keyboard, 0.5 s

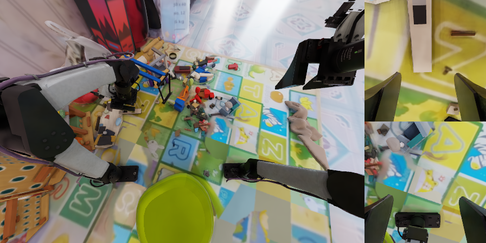R 356 252 217, -1 88 48, 100 2 0, 87. L -261 506 276, -39 92 1, -2 -2 100, 68. Camera 571, 2 94 34, 100 -2 0

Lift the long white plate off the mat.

L> r1 w1 x1
